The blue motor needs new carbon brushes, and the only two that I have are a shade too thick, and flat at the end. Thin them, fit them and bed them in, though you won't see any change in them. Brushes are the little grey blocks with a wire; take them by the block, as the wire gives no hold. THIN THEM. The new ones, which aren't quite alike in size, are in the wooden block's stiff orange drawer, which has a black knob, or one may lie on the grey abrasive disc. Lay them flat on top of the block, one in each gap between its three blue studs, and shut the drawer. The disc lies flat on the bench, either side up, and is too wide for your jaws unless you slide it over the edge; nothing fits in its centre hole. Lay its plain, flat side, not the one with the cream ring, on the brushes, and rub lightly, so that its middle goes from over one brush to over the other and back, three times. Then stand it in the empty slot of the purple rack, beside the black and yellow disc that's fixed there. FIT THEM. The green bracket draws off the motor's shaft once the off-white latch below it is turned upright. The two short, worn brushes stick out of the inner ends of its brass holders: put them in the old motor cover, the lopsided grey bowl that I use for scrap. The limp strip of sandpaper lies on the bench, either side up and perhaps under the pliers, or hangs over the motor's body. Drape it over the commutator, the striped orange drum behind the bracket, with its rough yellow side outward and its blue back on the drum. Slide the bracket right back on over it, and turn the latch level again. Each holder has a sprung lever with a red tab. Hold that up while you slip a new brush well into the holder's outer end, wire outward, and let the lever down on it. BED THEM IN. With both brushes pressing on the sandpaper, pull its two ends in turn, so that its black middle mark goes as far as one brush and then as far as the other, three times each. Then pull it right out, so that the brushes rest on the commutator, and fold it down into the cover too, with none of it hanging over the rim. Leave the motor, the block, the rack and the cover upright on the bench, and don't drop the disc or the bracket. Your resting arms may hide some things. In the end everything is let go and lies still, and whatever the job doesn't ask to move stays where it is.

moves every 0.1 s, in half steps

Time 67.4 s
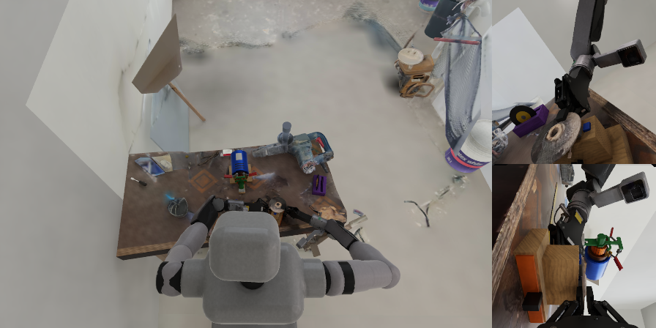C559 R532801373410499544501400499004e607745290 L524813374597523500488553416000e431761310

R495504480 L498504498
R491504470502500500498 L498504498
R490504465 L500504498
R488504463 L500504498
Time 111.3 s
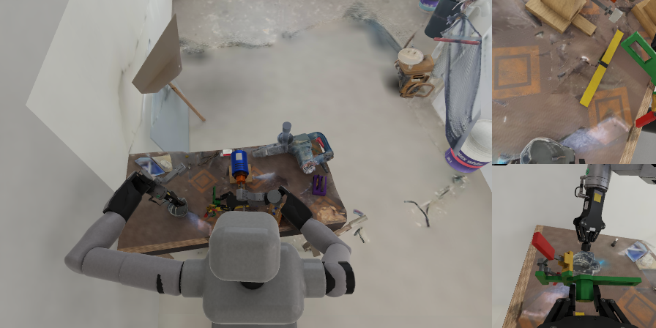C559 R457780369402520500496482598022e577759310 L416793372534594503562480424005e374706294

L453550516496502542497e512528535
L471550513497500528497e513532529
L488552503495498512497
L500548500
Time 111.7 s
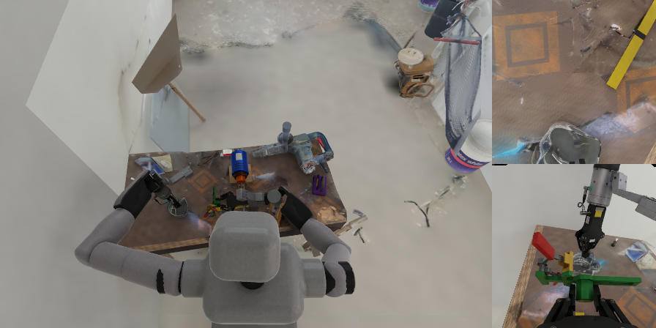C559 R457780369402520500496482598022e577759310 L410803374517599501564490424005e376711300

L500546500
L502546498
L502546498
L502546498
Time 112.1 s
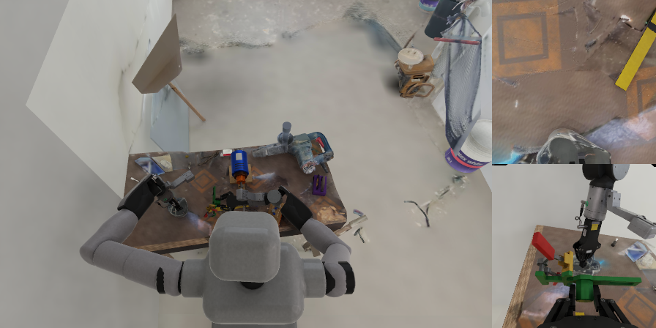C559 R457780369402520500496482598022e577759310 L409813374517598501564490424005e378714302

L502528498
L504510498
L502500502502500500514
L502498502502500500510
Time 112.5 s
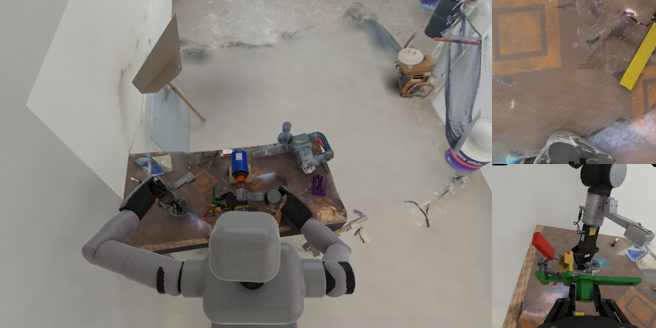C559 R457780369402520500496482598022e577759310 L409816374517599501564490424006e378715302

L504498500500500500506
hold
hold
hold
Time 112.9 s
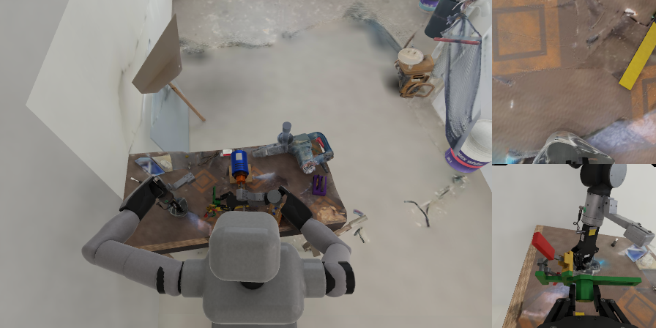C559 R457780369402520500496482598022e577759310 L409816373517599501564490424014e378715302

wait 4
L500462502
L500426502
R526504491473512515490 L522422507502508502508
R551506484447524528490 L548438508504514502508
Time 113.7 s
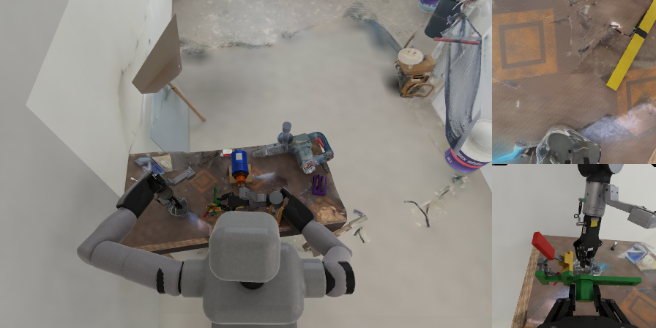C559 R460779368401512503502495600022e578760305 L412803374516599501562490422018e377712302

R567522481437530529490 L582476508504520502506
R565520479438530531490 L598510509502526506500
R563520477438530531490 L608526505500528506509
R563520477437530531490 L608526507502528506509
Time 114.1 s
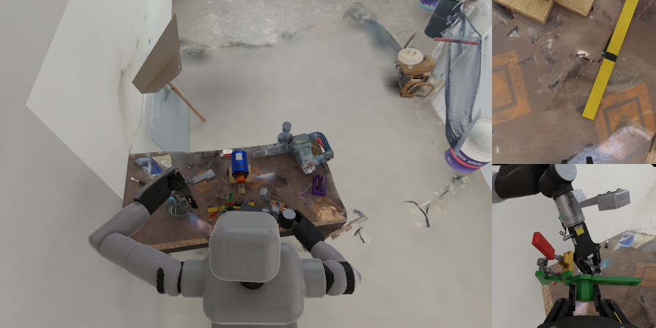C559 R473781365403494523519542589022e583763286 L431804376512599500548494413026e382716311

R563520475437528531490 L606526507502528506506
R563520475438528531490 L608524505502528504500e551538556
R563520475438528531490 L606524507502528506500e557538557
R563518475437528531490e495484392 L606528505500526506500
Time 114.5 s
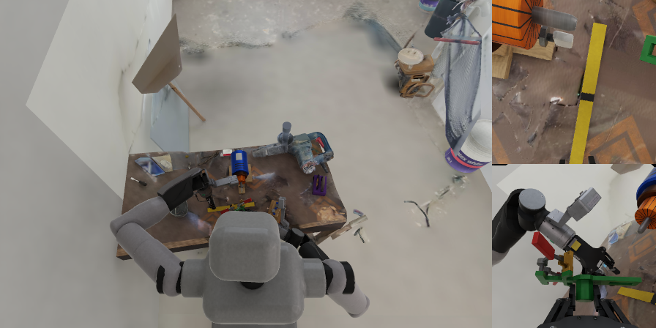C559 R486784361413488547519581556022e585762267 L452809377507600500530498405030e393722322

R563518473437528529490e491478391 L606528505500526506500
R563514475438530531490 L602526507502526506500
R561514473438530531490 L574536505502518504500
R561514473438530531490 L544546502500512502500
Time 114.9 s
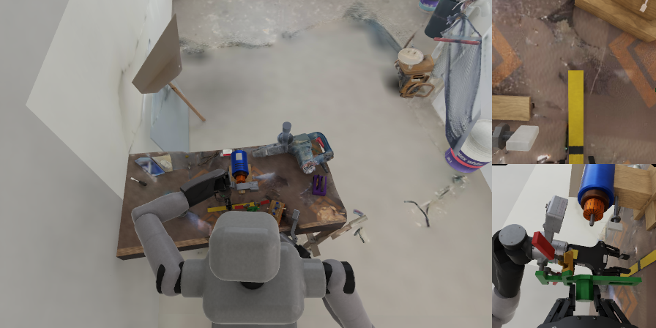C559 R499786357428496569505599510022e584757248 L470815379504600500515500401030e405726332

R535508480465516518490 L514532501
R509502488492504506490 L504512498
hold
hold
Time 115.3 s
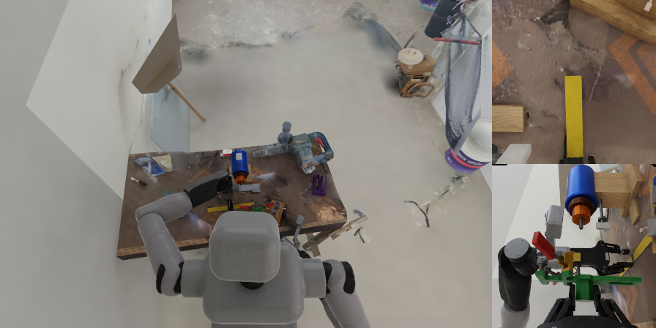C559 R502787355431499573500600501022e583754243 L471818379503600499514499401030e407728333

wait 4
L500508502500500502500
L498514502500500504500
L500512502
L500510500
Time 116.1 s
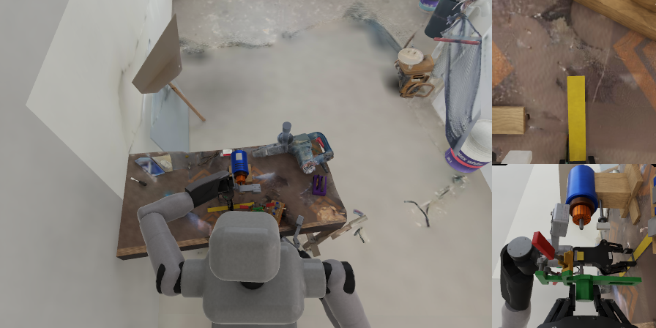C559 R502787355431499573500600501022e583754242 L471820379501600500514499401030e409728333

L500506500
L498506498
L500506498
L500506498
L498506498500500500495
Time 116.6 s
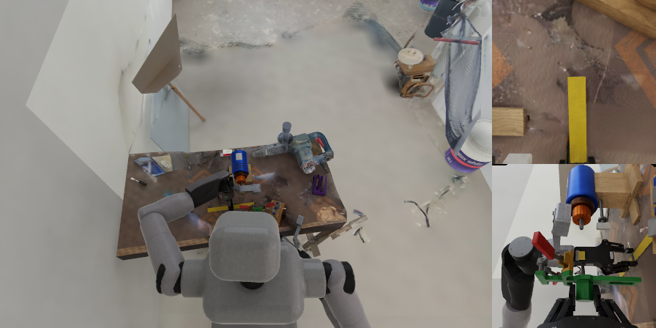C559 R502787355431499573500600501022e583754242 L471821379502600500514499401030e409729333

L498506498500500502495
L498506498500500502492
L498506498500500500492
L496504498500500500492
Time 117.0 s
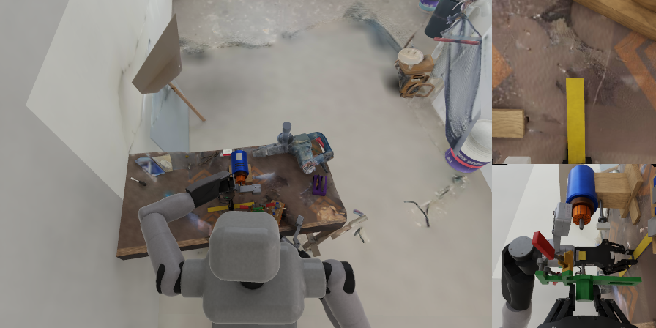C559 R502787355431499573500600501022e583754242 L471821379501600500514500401022e409729333

L496504498500500500492
L496504498500500500495
L496504498500500502495
L496504498500500502506
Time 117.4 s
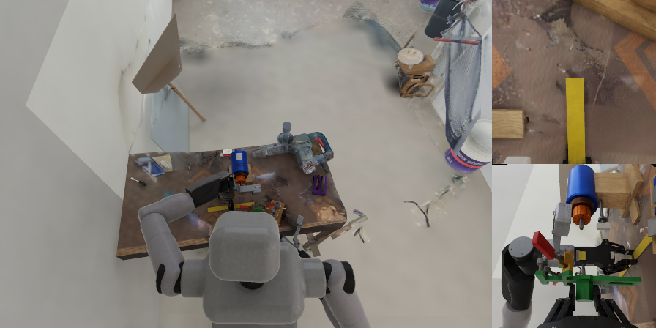C559 R502787355431499573500600501022e583754242 L471821379502600500513500401021e409729333

L496504498
L496504498
L496504498
L496504498
L496504498
L496504498
L496504498
L496504498
L496504498
L496504498
L496504498
L496504498
L496476498
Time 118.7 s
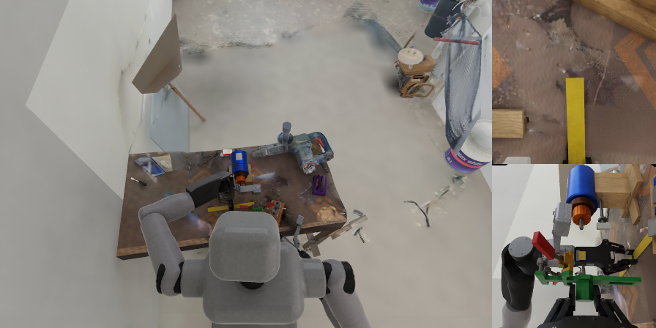C559 R502787355431499573500600501022e583754242 L471820379501600500514499401021e409728333

L496448498
L498432502
L498430504
L498430502
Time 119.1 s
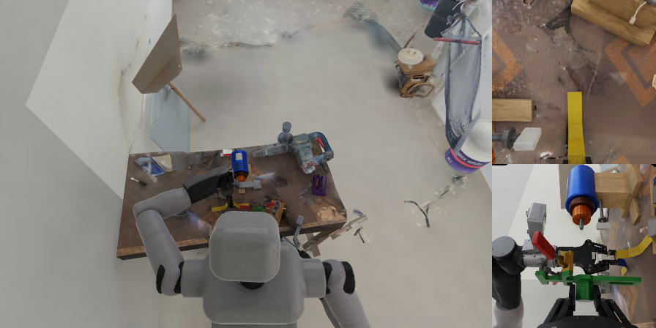C559 R502787355431499573500600501022e583754242 L471810379501600499514499401021e407723335

L500430502
L498430504500500496500
L496428506500500494500
L493426512503500488500
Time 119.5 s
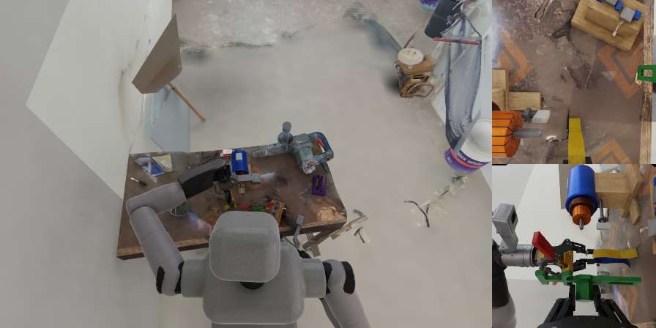C559 R502787355431499573500600501022e583754242 L471794379504600499513499401021e402714335

L495424512503502480500e461454482
L489422518503502472500e449458468
L483420525507500468500
L483422527506500464500
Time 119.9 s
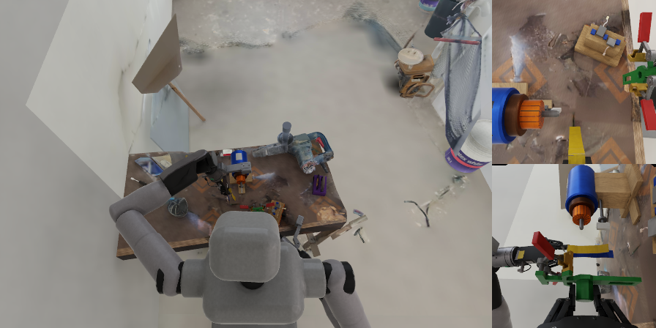C559 R502787355431499573500600501022e583754242 L470778383526597501511499401021e393708329

L485426525506502460500
L483436527506500464500
L483442529503498470500
L489450530501500478500
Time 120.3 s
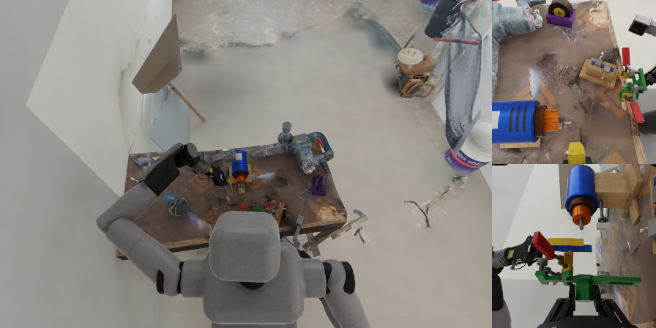C559 R502787355431499573500600501022e583754242 L469765388548587503508499400021e387708322

L491458532501498484500
L497466532500498490500e504480510
L498470534e509474518
L500474536
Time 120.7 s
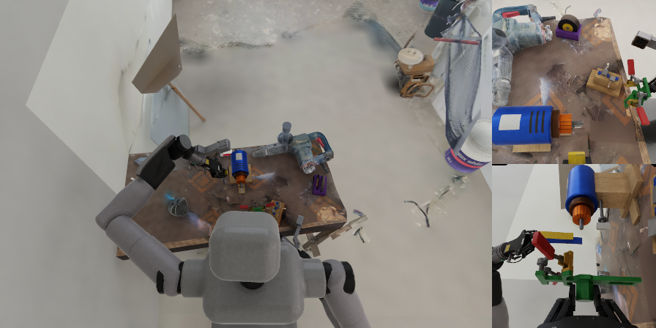C559 R502787355431499573500600501022e583754242 L468759395554584504509499400021e388705323

L503474532
L503484518
L500494506
hold
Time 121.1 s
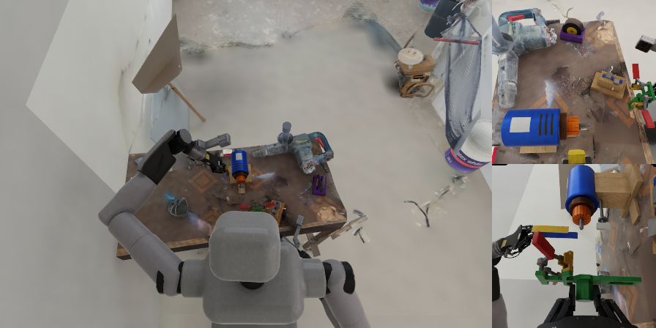C559 R502787355431499573500600501022e583754242 L468756398554584504509499400021e390703326

hold
hold
hold
hold
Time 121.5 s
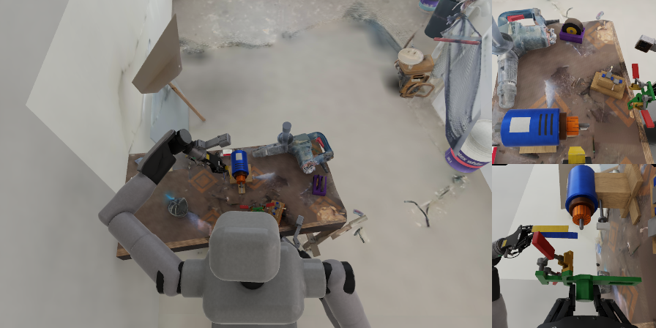C559 R502787355431499573500600501022e583754242 L468756398554584504509499400021e390703326

hold
hold
hold
hold
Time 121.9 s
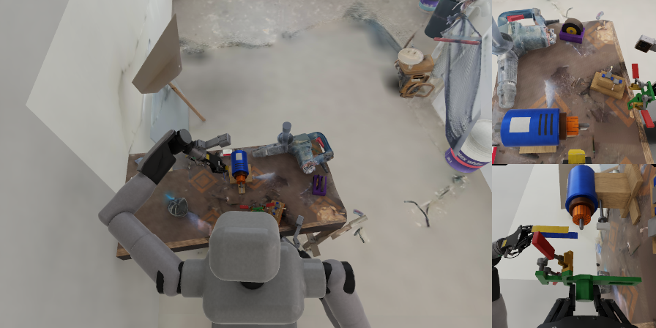C559 R502787355431499573500600501022e583754242 L468756398554584504509499400021e390703326

hold
hold
hold
hold
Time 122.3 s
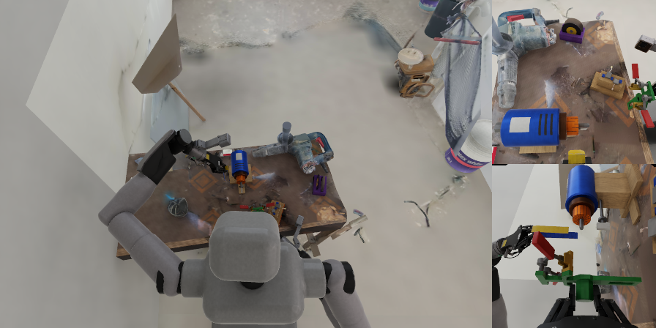C559 R502787355431499573500600501022e583754242 L468756398554584504509499400021e390703326

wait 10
L518502505
L534506508
L544508508
L544508506
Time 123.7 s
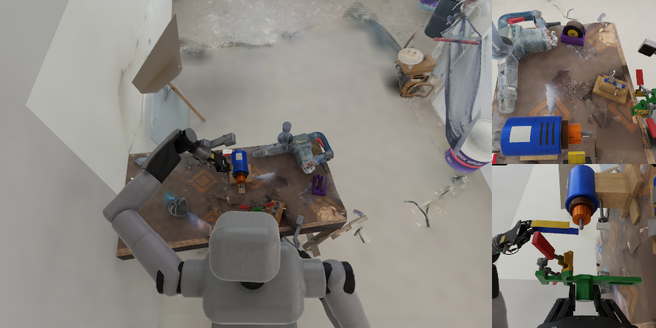C559 R502787355431499573500600501022e583754242 L473757399553584504509499400021e392704329

L542508506
L542506504e519490521
L540506502500502500500e519488519
L536504504
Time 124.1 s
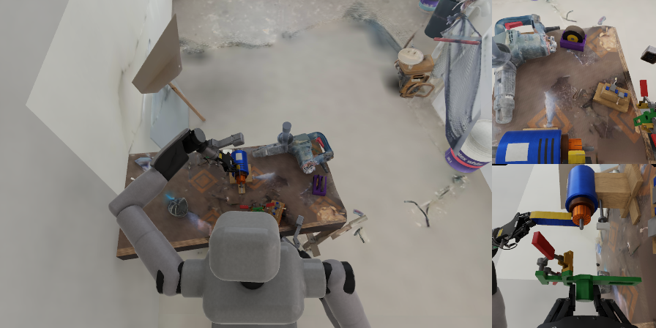C559 R502787355431499573500600501022e583754242 L481758400553584504509499400021e396703332

L534508504
L532512501500500502500
L526518499500500506500
L524522499500500506500
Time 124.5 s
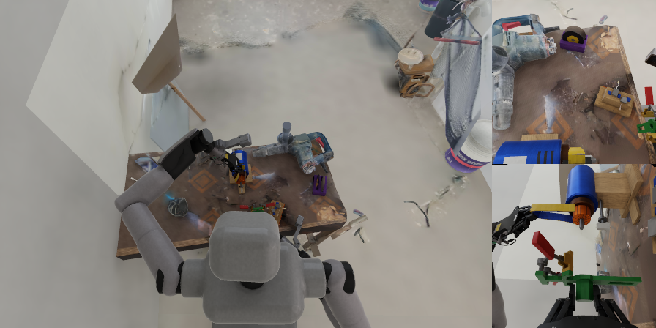C559 R502787355431499573500600501022e583754242 L487761401551586504509500400021e401704336

L514528501499500512500
L504536498497500518500
L498538498497502522500
L494538498497502526500
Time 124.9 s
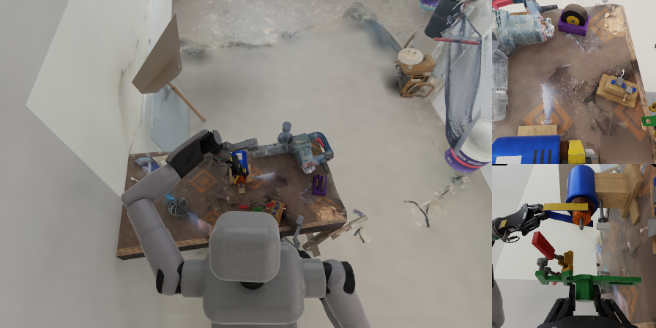C559 R502787355431499573500600501022e583754242 L486768401539592503509499400021e406703339

L490536498497500528500
L490534498499500528500
L490532500499500524500
L492530498497502520500e533474518
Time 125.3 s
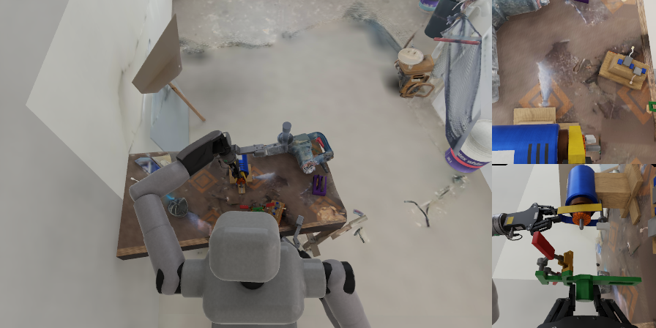C559 R502787355431499573500600501022e583754242 L484774401523597502509500400021e411700343

L492530500497500518500e531476515
L490526504501500518500
L498514500502500510500
L502504498
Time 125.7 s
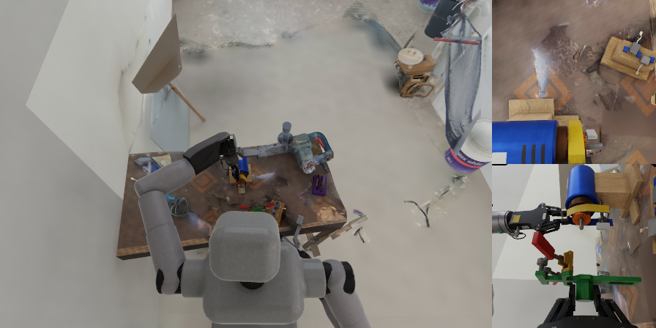C559 R502787355431499573500600501022e583754242 L482779400512599501509499400021e416697345

hold
hold
hold
hold
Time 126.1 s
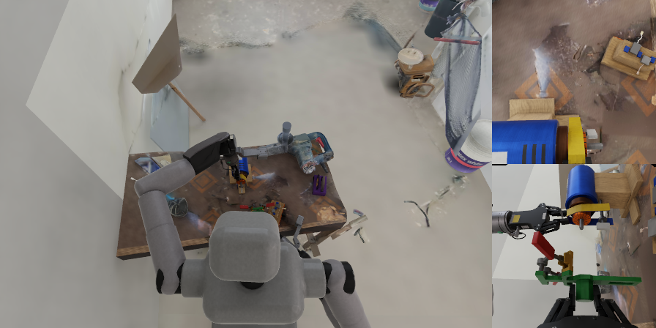C559 R502787355431499573500600501022e583754242 L482779401512599501509500400021e416697345

hold
hold
hold
hold
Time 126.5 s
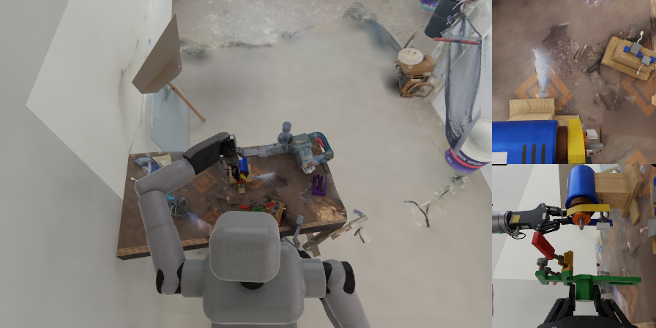C559 R502787355431499573500600501022e583754242 L482779401512599501509500400021e416697345

hold
hold
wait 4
L508502502498500508500
L516502503497500516500
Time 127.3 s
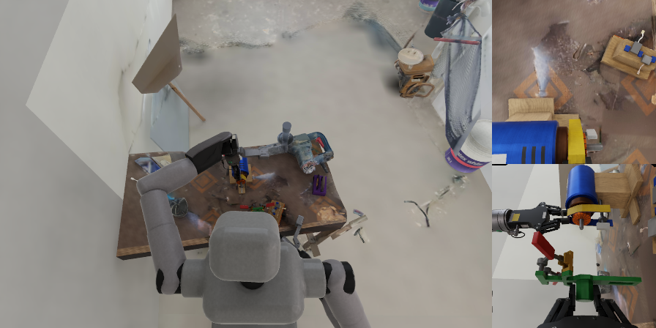C559 R502787355431499573500600501022e583754242 L483779401508600500510499400021e419696346

L514500503500502510500
L504500500
L496502500500498500514
L496502500500498500508
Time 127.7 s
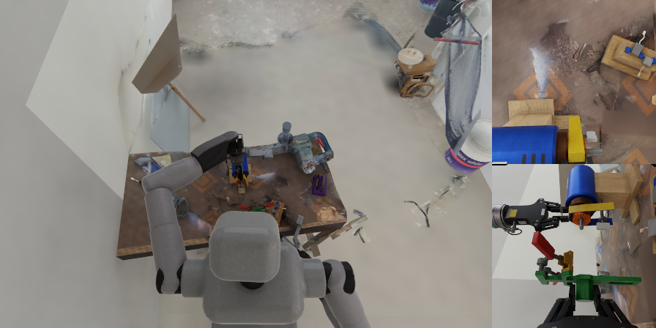C559 R502787355431499573500600501022e583754242 L485779401506600500509500400024e422695347

L496502502
L496502502
L496502500
L496502500
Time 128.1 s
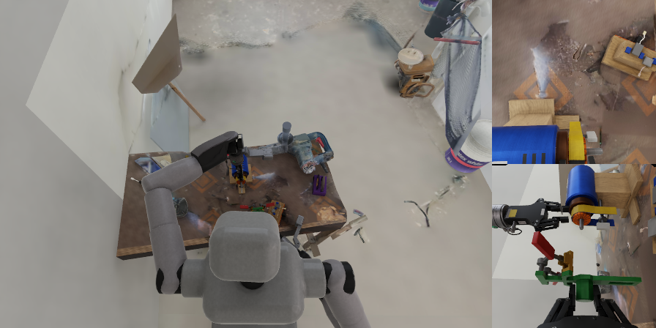C559 R502787355431499573500600501022e583754242 L485779401506600500509500400029e422695347

L496502500
L496502500
L496502500
L496502500
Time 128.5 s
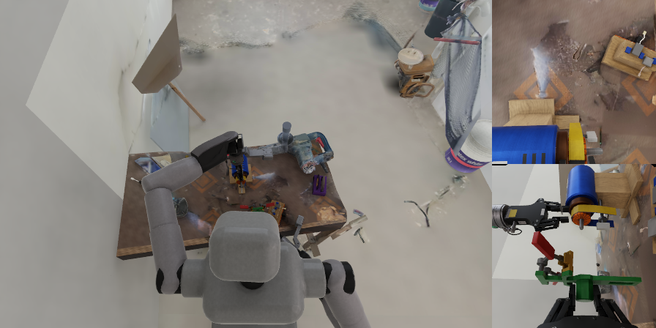C559 R502787355431499573500600501022e583754242 L485779401506600500509500400029e422695347

L496502502
hold
hold
hold
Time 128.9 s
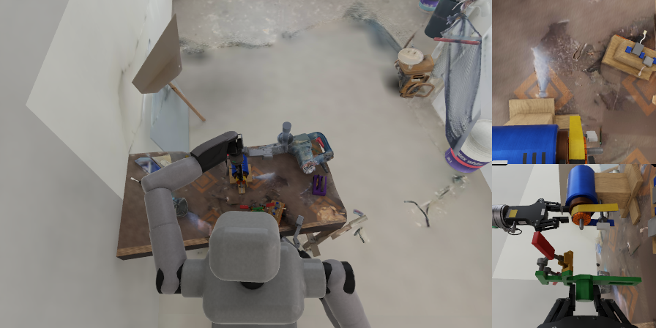C559 R502787355431499573500600501022e583754242 L484779401506600500509500400029e422695347

hold
hold
hold
hold
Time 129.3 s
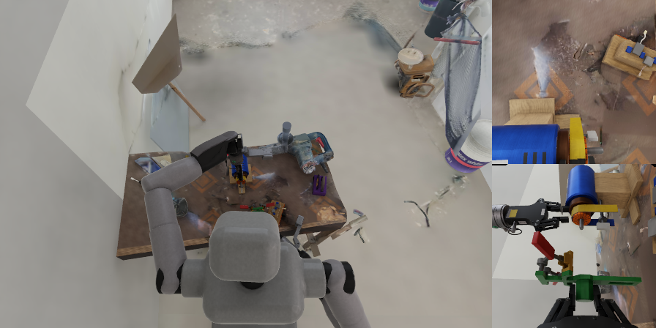C559 R502787355431499573500600501022e583754242 L484779401506600500509500400029e422695347

hold
hold
hold
hold
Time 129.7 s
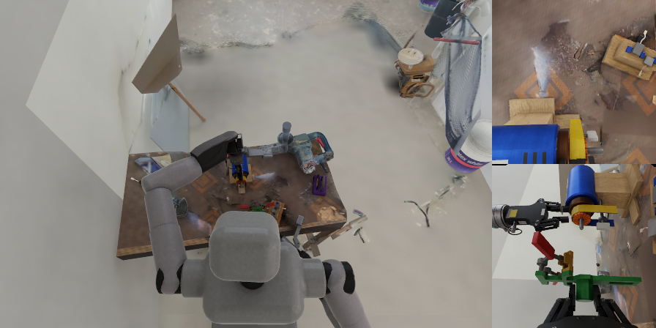C559 R502787355431499573500600501022e583754242 L484779401506600500509500400029e422695347

hold
hold
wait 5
L498474498
L496446498
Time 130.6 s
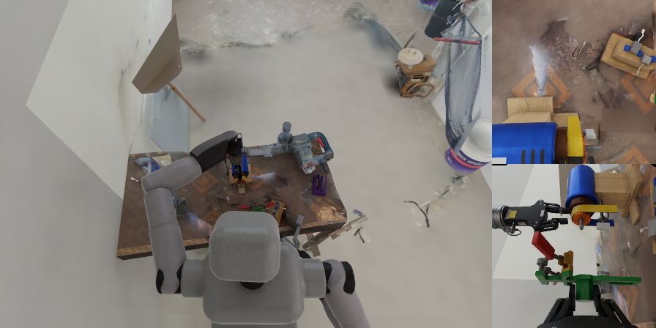C559 R502787355431499573500600501022e583754242 L484777400505600499509499400029e420695346

L476432505508494490500
L456436506517486481500
L420466504526474465500e354528419
L400490501534468456500e333566380
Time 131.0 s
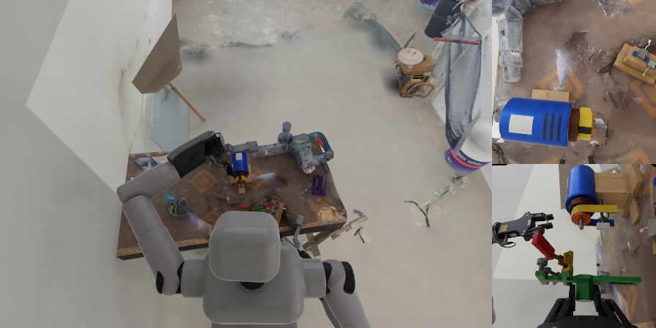C559 R502787355431499573500600501022e583754242 L476768402519597512520509402029e405694339

R475500523 L386512489536458452500
R452500548 L397522477536452450500
R441494559 L408536464534448452500
R441492561 L418544456532446453500
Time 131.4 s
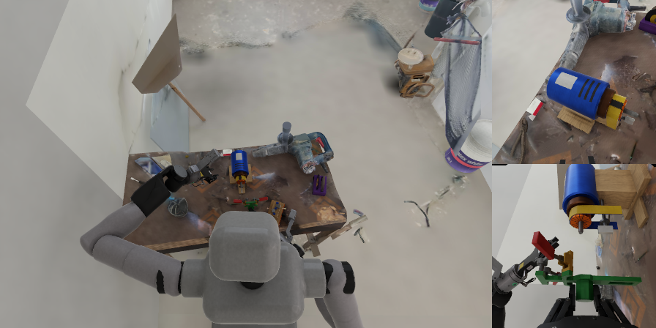C559 R493787364431500573500600500022e576760249 L453772401541573554562521424029e378709304

R447494560 L435560443530444457500
R453494560 L447568437528442461500
R469496555 L473580425526442463495
R480494549 L486586421528440463500
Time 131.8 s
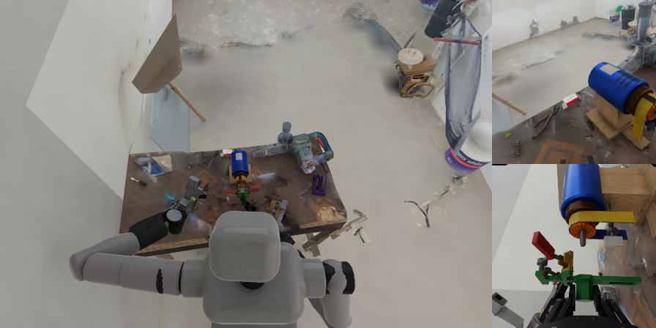C559 R486787375431499573500600501022e569766258 L442783392526543586593514465026e375713290

R490498546 L506594412528440463500
R494498544 L510602410528438467500e568662499
R497498528 L517568445513466481500e549608486
R499498512 L511536476496490492500
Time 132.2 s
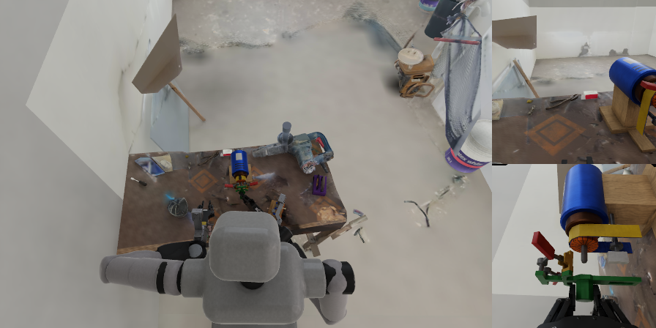C559 R484786381431499573500600501022e567768264 L444798378503527596600500497025e383735290

L498496506
L498494506
L498494506
L500494506
L500494504
L500494504
L500494506
L500494506
L500494506
L500492506
L500492506
L500496504
L500496504
L500496504
L500496502
L500494502
L500496502
L500496502
L500496502
L500496504
L500496504
hold
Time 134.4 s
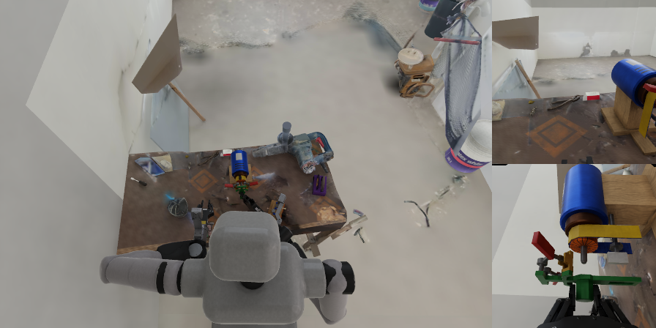C559 R484787381431499573500600501022e567768264 L444797379502527596600500498025e383735290

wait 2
R500500506
R499500512
R499498514500498498490
R497498514
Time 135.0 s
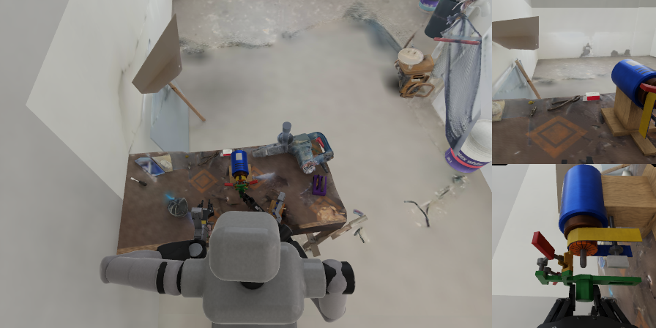C559 R484787383431500572500600501022e566768266 L444797379502527596600500498025e383735290

R499498516
R499500518
R499500518
R499498518
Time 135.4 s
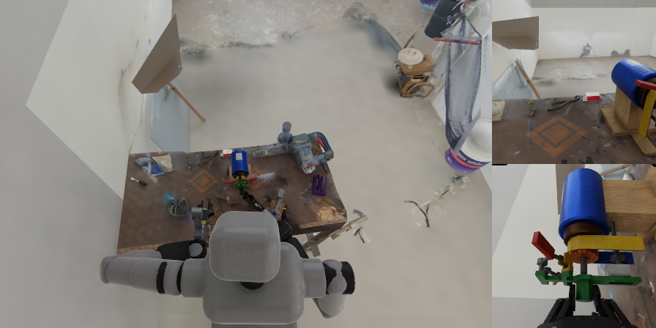C559 R484787387431500572501600501022e566769269 L444797379502527596600500498025e383735290

R499500518
R499498518
R499500520
R497500520
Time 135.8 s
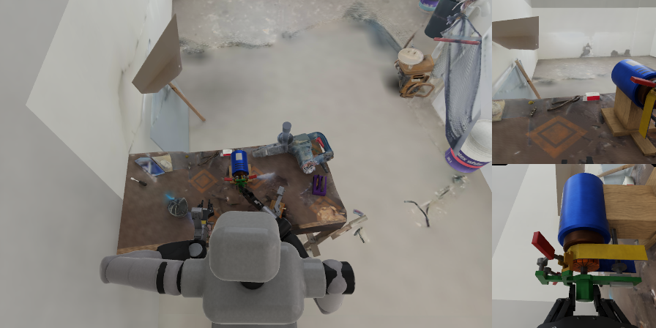C559 R483787390431500572500600501022e565769272 L444797379502527596600500498025e383735290

R499500522
R499500520
R499500512
R500500504
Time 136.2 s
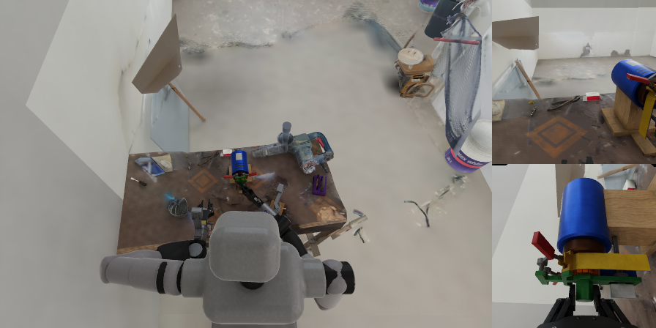C559 R483787393431500572500600501022e564770275 L444797379502527596600500498025e383735290

hold
hold
R500500502500500500516
R500500502500500500516
R500500500500502500512
